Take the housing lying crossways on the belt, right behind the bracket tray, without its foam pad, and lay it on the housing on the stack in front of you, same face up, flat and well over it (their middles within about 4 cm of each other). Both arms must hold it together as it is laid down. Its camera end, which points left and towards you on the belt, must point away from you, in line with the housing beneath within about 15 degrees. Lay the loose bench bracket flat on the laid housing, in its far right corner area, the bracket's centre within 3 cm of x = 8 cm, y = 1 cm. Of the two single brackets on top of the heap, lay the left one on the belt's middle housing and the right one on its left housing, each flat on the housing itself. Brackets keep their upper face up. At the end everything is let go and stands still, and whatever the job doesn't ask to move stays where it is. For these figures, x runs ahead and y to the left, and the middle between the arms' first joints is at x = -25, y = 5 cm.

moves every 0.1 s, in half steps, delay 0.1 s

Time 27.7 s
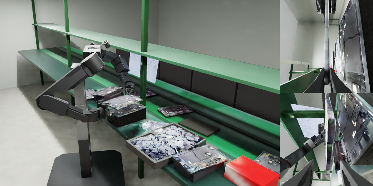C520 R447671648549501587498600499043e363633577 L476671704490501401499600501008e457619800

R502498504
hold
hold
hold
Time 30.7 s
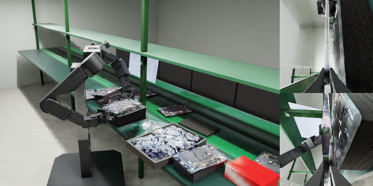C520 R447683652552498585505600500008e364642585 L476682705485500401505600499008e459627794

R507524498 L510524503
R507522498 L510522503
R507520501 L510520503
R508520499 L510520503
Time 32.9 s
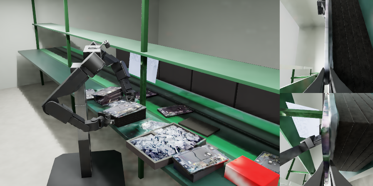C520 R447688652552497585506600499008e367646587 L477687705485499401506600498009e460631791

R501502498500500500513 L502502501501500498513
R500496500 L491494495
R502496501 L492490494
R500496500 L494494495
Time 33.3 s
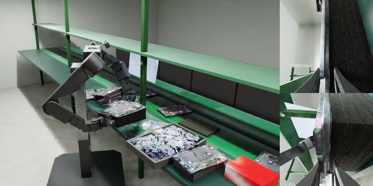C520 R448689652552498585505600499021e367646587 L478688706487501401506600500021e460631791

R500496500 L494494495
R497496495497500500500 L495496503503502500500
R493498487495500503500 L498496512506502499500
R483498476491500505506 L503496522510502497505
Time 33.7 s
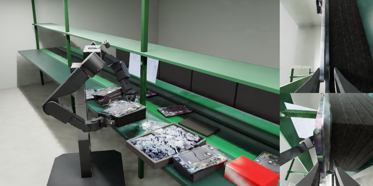C520 R448689651552499585505600498021e366645586 L477688705485501401505600501021e460630792

R475498470487500507506 L508496535515500497505
R474484472484498510509 L508478532515498497509
R485466470485498509506 L501462521515500497507
R496442476488496503510 L496446512512502497510
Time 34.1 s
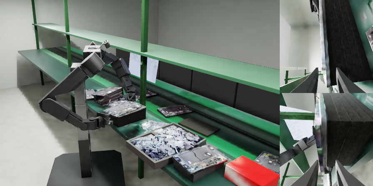C520 R446689647554509584498600491029e363640585 L479686710486512402507599511029e459625796

R500436484488496503508 L495440506510502497507
R502430488488496503511 L492440507508502499510
R502428488488494503507 L491442505508502499507
R498450493493494499500 L492462504506502499500
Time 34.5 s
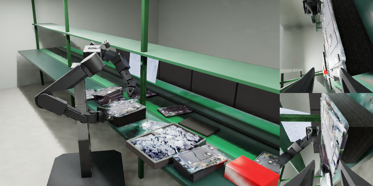C520 R447678643553520582493598481042e360632580 L480675712487521403509598520043e457614802

R496472499 L492482501
R496494499 L490502500
R494498498 L492504501
R494500498 L492504501
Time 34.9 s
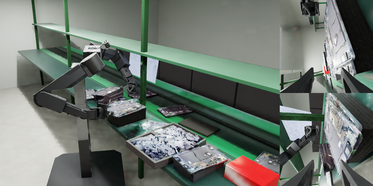C520 R447674644552519583495598481043e359629578 L479672712486522403509597520043e456610804

R494500498 L494502501
R494500498
R494500498
hold
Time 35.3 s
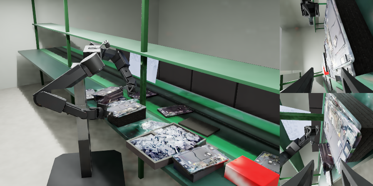C520 R446675643552520583494598480043e359628577 L478673712485522403509597521043e456610804

hold
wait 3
R516500492492498504500
R534500483485496506500
R558488472478494503500
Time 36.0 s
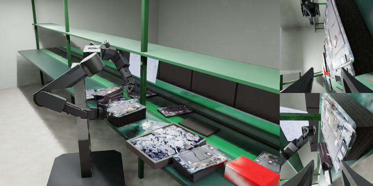C520 R448676641549528582489596474043e362628575 L478673712486522403509597521043e456610804

R572486470473492502500
R563478481482494494500
R562480483482494494500
R563494476478496503500
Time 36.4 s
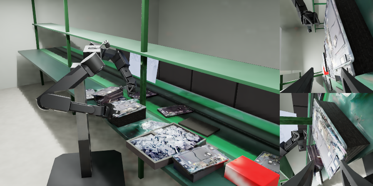C520 R457677635545543578485590459043e371629566 L478673712486522403509597521043e456610804

R567486477480492497500
R570484476481492492500
R567498474480494499500
R572496470478494498500
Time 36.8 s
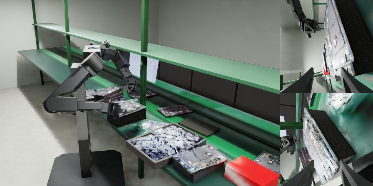C520 R469677629541557572485582444043e383631560 L478673712486522403509597521043e456610804

R576496471478494495500
R571502472478494495500
R573506469477494497500
R574512464477496500500
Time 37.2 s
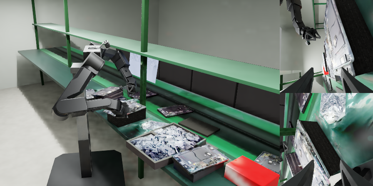C520 R482677623539567564488572432043e398633553 L478673712486522403509597521043e456610804

R575512463476496499500
R575514463476496499500
R573512463477496500500
R574514462477498500500
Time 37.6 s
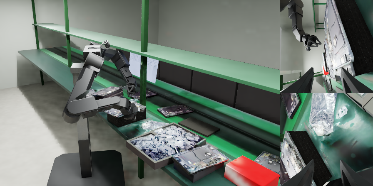C520 R495679616537576554491560421043e414632549 L478673712486522403509597521043e456610804

R575514460476498499500
R575512460476498501500
R574514459476498501500
R576512458476498499500
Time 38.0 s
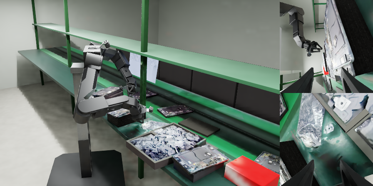C520 R508681609535584541494546411043e428630548 L478673712486522403509597521043e456610804

R574514459476498501500
R574512459476498501500
R576510458477498500500
R575512457476500501500
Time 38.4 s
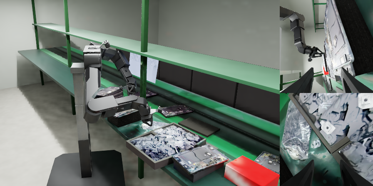C520 R520683603534589530496533406043e440629548 L478673712486522403509597521043e456610804

R575514457476500501500
R575512463479498501500
R573514466479498501500
R572516467479500501500
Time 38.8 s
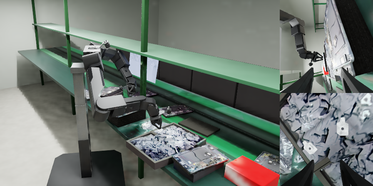C520 R534684592533594511499512401043e451628551 L478673712486522403509597521043e456610804

R563518481484500500500
R545518495492500501500
R531526499493500502500
R526530503
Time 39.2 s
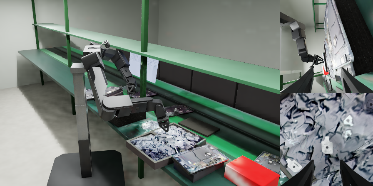C520 R543687586533594501499501400043e458628553 L478673712486522403509597521043e456610804

R524530509499500502500
R521526509
R520518511498498499500
R516516512
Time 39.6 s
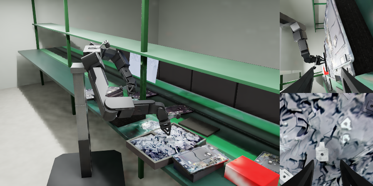C520 R545692585532595499499499400043e460630555 L478673712486522403509597521043e456610804

R512516517
R511518519
R509520517
R508518516
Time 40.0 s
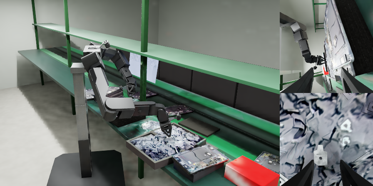C520 R546694585533594499500499400043e460630556 L478673712486522403509597521043e456610804

R505514517
R505510517
R505508519
R505508519
R505508519
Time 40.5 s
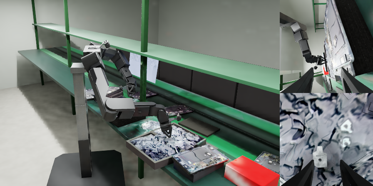C520 R546695585533594499500499400043e461631556 L478673712486522403509597521043e456610804

R503506515
R506498505
R506496499
R504496501
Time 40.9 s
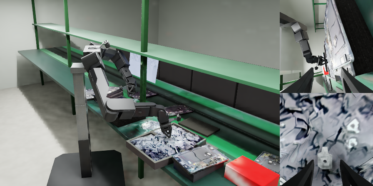C520 R546696587533595500500500400043e461632557 L478673712486522403509597521043e456610804

hold
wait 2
R503506505
R504512508
R504516508
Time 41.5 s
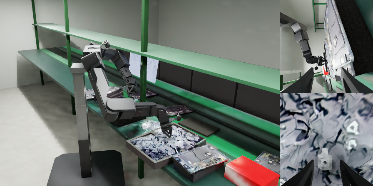C520 R547696588533594500500500400043e462632558 L478673712486522403509597521043e456610804

R501512506
R500510500
R501512498
R500516497
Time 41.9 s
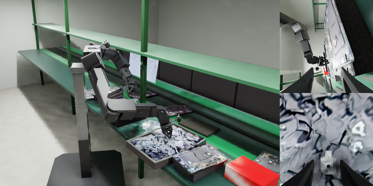C520 R547698588533594500500500400043e462634559 L478673712486522403509597521043e456610804

R498514499
R496514499
R493514499
R493512499
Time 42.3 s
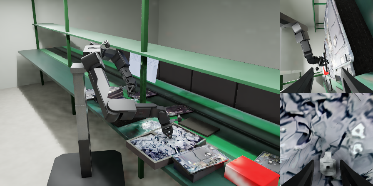C520 R548698588534594500500500400043e463634559 L478673712486522403509597521043e456610804

R493512499
R496510499
R494510501
R493512499
R494512501500500503495
R496510499500500503495
R494510498500500503492
R494512495500500503492
R492510494500502503492
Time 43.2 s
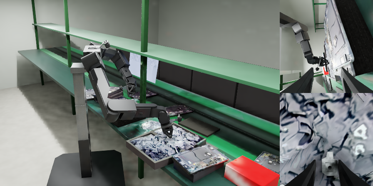C520 R548698589534594501502500400032e463634559 L478673712486522403509597521043e456610804

R492508494499502504492
R492508497500500503492
R494508498500500503492
R493508499499500502492
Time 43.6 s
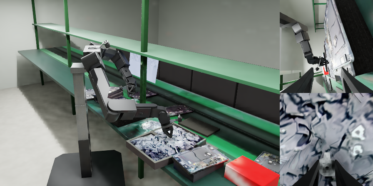C520 R549698588534594500501500400024e463634559 L478673712486522403509597521043e456610804

R493508499499500502495
R493508502500498503495
R492496501500500503506
R493486499
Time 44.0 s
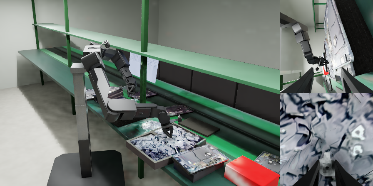C520 R548698588534594500500500400024e463634559 L478673712486522403509597521043e456610804

R494466501
R498448499
R506434502499496494500
R508426493499498494500
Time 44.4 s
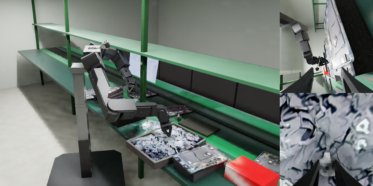C520 R546696591529596501501501400024e463633559 L478673712486522403509597521043e456610804

R512438484498500493500
R516454487499500492500
R509470492501500493500
R506474492
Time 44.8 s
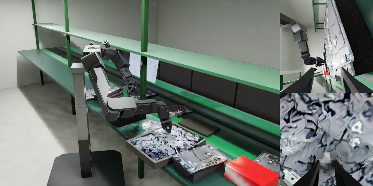C520 R546691590530595501501500400024e463631557 L478673712486522403509597521043e456610804

R506476492
R503484490
R502490494
R501494498
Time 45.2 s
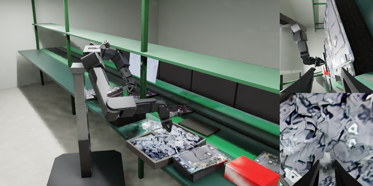C520 R547689589532595501501500400024e462630557 L478673712486522403509597521043e456610804

hold
hold
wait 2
R486496514500492500500
R474494530499482502500
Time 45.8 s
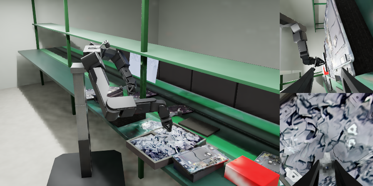C520 R547688590533594501502500400024e462630556 L478673712486522403509597521043e456610804

R458490546499472502500
R444500555499468502500
R446506546498474503500
R446504549498472503500
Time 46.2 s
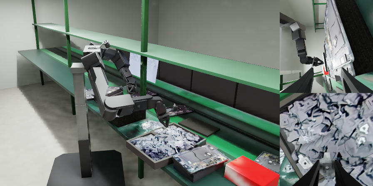C520 R540684599533594507520500402024e459628554 L478673712486522403509597521043e456610804

R448498553496468502500
R450500544496474502500
R450502544496474502500
R445502551496468502500
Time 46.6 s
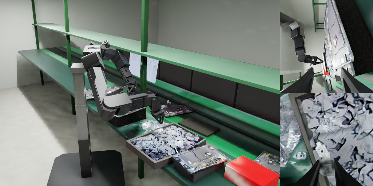C520 R532682608532594512537499407024e458627552 L478673712486522403509597521043e456610804

R450502544498474503500
R450502544498474503500
R446500549496470502500e504488495
R449502541496474502500e504486495
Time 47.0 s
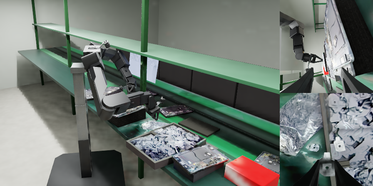C520 R523681617528594517554499416024e457626552 L478673712486522403509597521043e456610804

R452498544497472500500
R459486552498468496500
R464486545498474496500
R458490546498474499500
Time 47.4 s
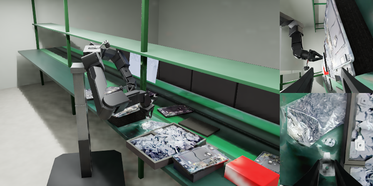C520 R514680626525595521568499427024e458625551 L478673712486522403509597521043e456610804

R456490552498470499500
R460492550498472499500
R461490556500472497500
R456490559500470497500e529506515
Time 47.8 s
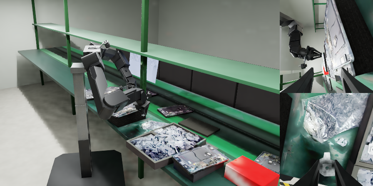C520 R506678631521595522580496440024e459624552 L478673712486522403509597521043e456610804

R459490562503472500500e532506518
R457488563501470498500
R455490566501468498500
R455492566503470500500
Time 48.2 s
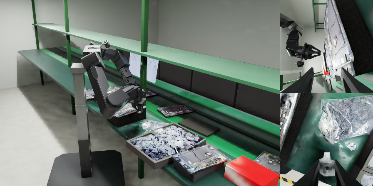C520 R497677641516596524590496456024e463625554 L478673712486522403509597521043e456610804

R459492565504472498500
R456492565502468497500e542512534
R459492562504472498500e545508533
R459490562502470497500
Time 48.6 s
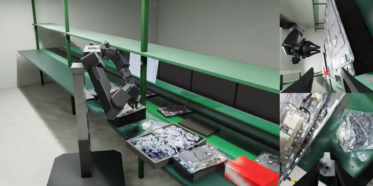C520 R489676650511596528596497473024e468629559 L478673712486522403509597521043e456610804

R453492562501468498500
R456494562503470500500
R457492563504470495500e553512549
R456494559501468496500e561506556
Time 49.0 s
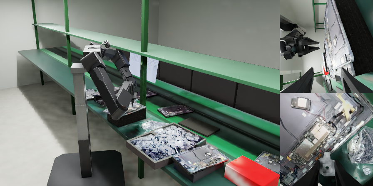C520 R481675659506596529599496490024e475632566 L478673712486522403509597521043e456610804

R458492556502470497500
R454494561504472498500
R450498560501468498500
R457494560503470500500e559500570
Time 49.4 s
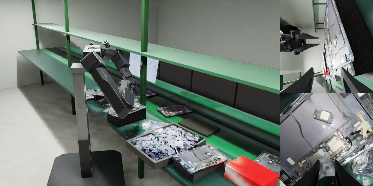C520 R473675668501596529599496510024e483633574 L478673712486522403509597521043e456610804

R473512547502478497500e552490557
R485536529499482494500
R485550522498490499500
R489554514
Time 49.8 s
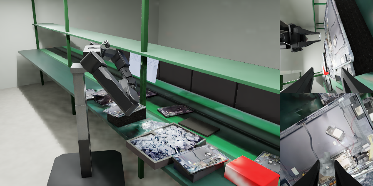C520 R469678674500595531598493520024e489633582 L478673712486522403509597521043e456610804

R495544506e510500513
R496538505e513494513
R502528501
R511520506
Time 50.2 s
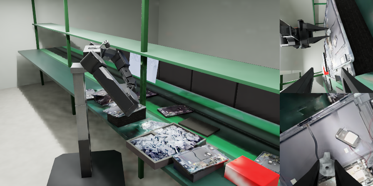C520 R467684674497595530598496521024e489634583 L478673712486522403509597521043e456610804

R508514506
R503510505
R503508505498498499514
R503508505498498499512
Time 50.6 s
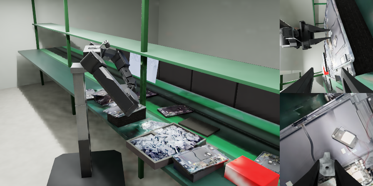C520 R468685674498595531598495521027e489634583 L478673712486522403509597521043e456610804

R503508505500500497508
R506506505
R506506505
R503506505
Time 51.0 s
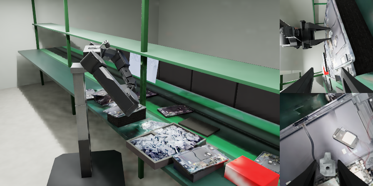C520 R468685674498595530597495522034e489634583 L478673712486522403509597521043e456610804

R505500504500500500511
R505494504500500500511
R505472504500500500508e521476509
R505450504e530464511
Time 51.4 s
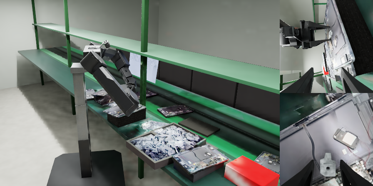C520 R468685674498595530598495521043e490633584 L478673712486522403509597521043e456610804

R501432506
R485426509504494501500
R484450510504494501500
R493470512507494498500e515484510
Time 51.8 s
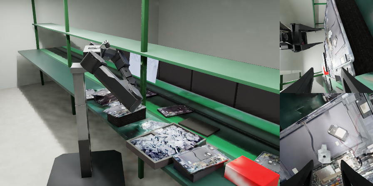C520 R470675674499596528598495520045e494628585 L478673712486522403509597521043e456610804

R489488507e508490506
R489490504
R486490504
R486490504
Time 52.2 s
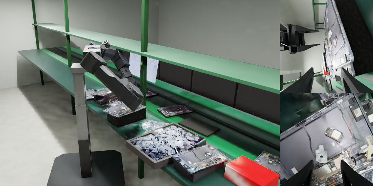C520 R470674675500596529598494520045e495626585 L478673712486522403509597521043e456610804

R489492504
R496496502
hold
hold
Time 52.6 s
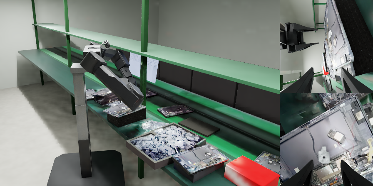C520 R469673675499595530597494521045e496625585 L478673712486522403509597521043e456610804

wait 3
R516502482497500500500
R533504465494498501500
R561506446491502495500
R579514430487508494500e492426440
R577514431487508497500e491428447
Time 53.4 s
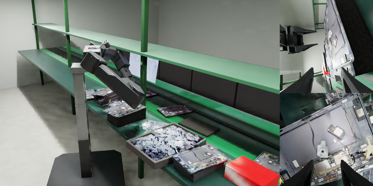C520 R474673669496596529596496527045e496619580 L478673712486522403509597521043e456610804

R575514432485506496495
R572518432487508497495
R567518431486508499500
R572520432487508497500 L500500497502498504500
